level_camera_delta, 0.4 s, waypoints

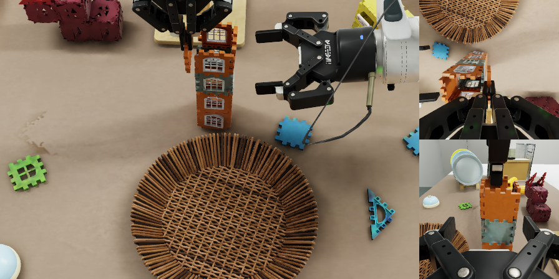R 64 700 535, -98 18 4, 4 -1 100, 87. L -33 669 552, 4 100 1, -100 3 5, 6. Camera 867, 0 86 51, 100 0 0

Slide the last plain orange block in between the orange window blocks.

R489506514499504500501 L502499505499504500494
